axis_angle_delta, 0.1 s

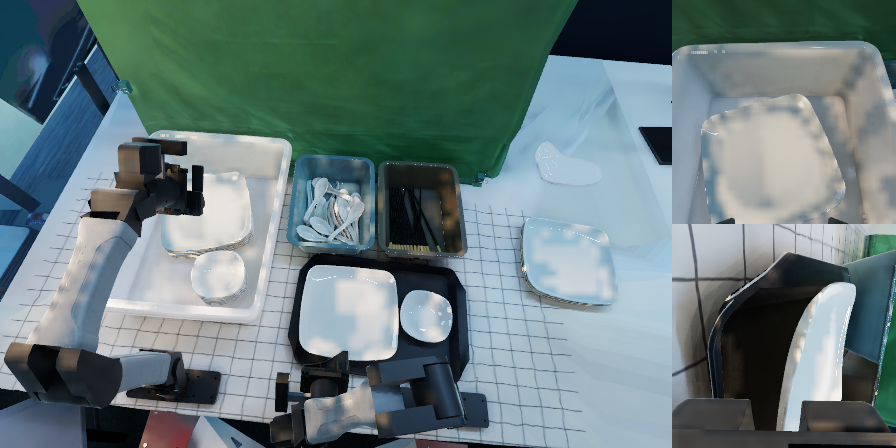R 87 -78 43, 86 3 -51, 51 -3 86, 5. L 338 298 252, 72 0 -70, -2 -100 -1, 73. Camera -112 -47 966, 51 2 -86, 7 -100 3

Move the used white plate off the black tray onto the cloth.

right position: 0.0 -0.8 4.4; rotation: -0.37 -0.91 0.16 6.6; gripper: 0.0
left position: 0.0 0.0 0.0; rotation: -0.26 0.93 0.26 0.1
